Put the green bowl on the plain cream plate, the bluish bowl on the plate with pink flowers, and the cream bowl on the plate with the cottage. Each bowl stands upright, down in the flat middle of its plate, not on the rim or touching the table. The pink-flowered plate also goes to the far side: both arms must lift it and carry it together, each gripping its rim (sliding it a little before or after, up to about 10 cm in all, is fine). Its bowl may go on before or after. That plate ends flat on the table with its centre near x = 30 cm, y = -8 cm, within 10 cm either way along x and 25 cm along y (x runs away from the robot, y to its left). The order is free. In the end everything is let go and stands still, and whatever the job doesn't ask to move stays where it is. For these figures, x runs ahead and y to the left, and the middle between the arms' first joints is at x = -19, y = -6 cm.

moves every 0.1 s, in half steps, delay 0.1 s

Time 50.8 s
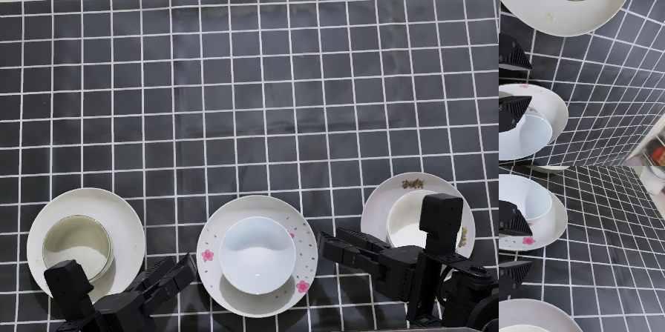C579 R532742270441572537580557516033e595639184 L475743260545572553581442509034e425639165

hold
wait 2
R486518497 L514516503
R476530493 L524528505
R472528494 L528528504
R480524499 L520524503
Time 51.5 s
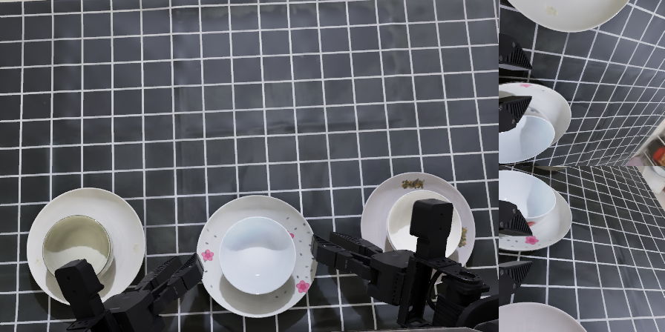C579 R529746268441572537580557516033e592641185 L478746260545572553581442509034e426641167

R484520501 L516520503
R486516501 L514516501e493510516
R488514501 L512514501e487508517
R490512501 L510514499
R490512501 L512512499
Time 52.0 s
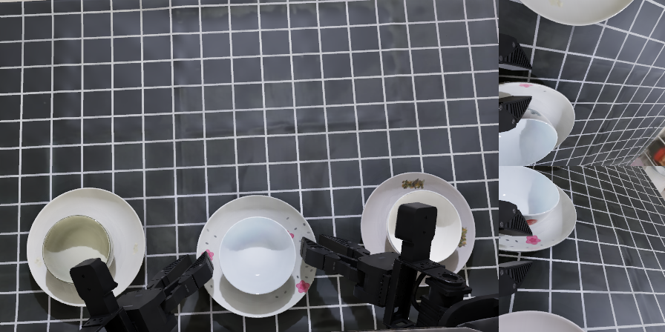C579 R526751268441572537580557516033e589643186 L481751261545572553581442509034e427644170

R490512501 L510512501
R490510501 L510510501
R494504500e507502510 L506506502e493504510
Re510500507 Le488502507
hold
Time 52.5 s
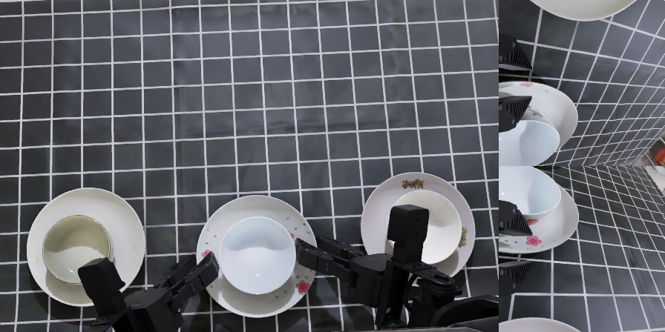C579 R524753268441572537580558516033e588644187 L483753261545572553581442510034e428645172

hold
hold
hold
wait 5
R500500500500500500466 L500498500500498500466
R500500500500500500466 L500498500500498500466
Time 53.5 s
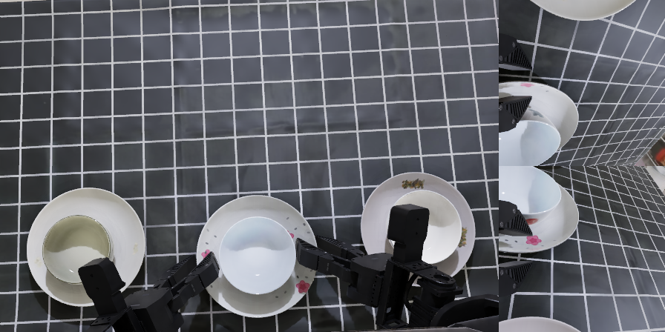C579 R524753268441572537580557516029e589644188 L483753261545572553581442510029e427645172

R500498500500500500476 L502498500502500500476
R498498500500500502494 L500496502502500500494
R498498500500500500494 L502498500500500500494
R498498500500500500494 L502498500500500500494
hold
